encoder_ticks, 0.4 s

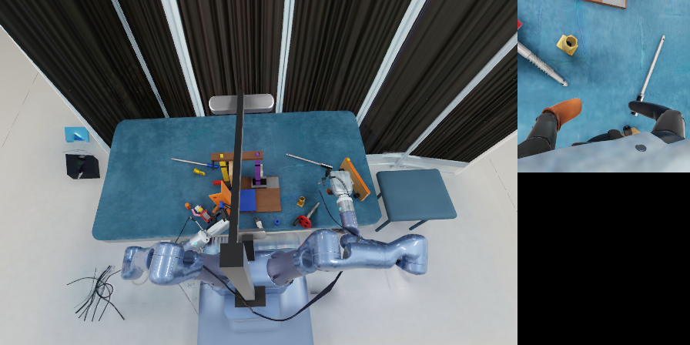R joints -6 -64 29 -120 -77 62 -34, 349 -342 202, 37 28 -88, 92 1 39, 49, tips 1 96 120, -9 137 137, -13 79 74, -29 85 66, -47 88 59. L joints -11 -106 -7 -63 144 87 99, 281 115 180, 99 2 -12, 5 -97 25, 15, tips -3 104 108, 14 121 132, 23 76 91, 36 82 76, 55 87 71. Camera -157 -29 1265, 47 -2 -88, -5 -100 -1
1977,1324,2378,684,1171,2750,1664,49,1,96,120,-9,137,137,-13,79,74,-29,85,66,-47,88,59,1919,842,1972,1334,3691,3042,3172,15,-3,104,108,14,121,132,23,76,91,36,82,76,55,87,71

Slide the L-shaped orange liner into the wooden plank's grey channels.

1977,1324,2378,684,1171,2750,1664,56,1,96,119,-9,136,137,-13,79,74,-29,85,66,-47,88,59,1896,856,1963,1303,3707,2967,3244,0,-3,104,109,14,121,132,23,76,91,36,82,76,55,87,71
